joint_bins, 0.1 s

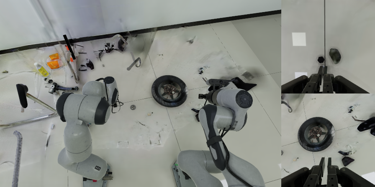R joints -3 -64 -10 -161 -4 126 -5, 353 -370 396, 49 1 -87, -4 -100 -3, 10. L joints -20 20 8 -137 -9 157 -108, 483 209 15, 0 0 -100, 97 23 0, 6. Camera -99 34 1256, 48 -3 -88, -1 -100 2

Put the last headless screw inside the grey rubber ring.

128 128 128 128 128 128 128 29 128 126 127 128 130 126 141 1
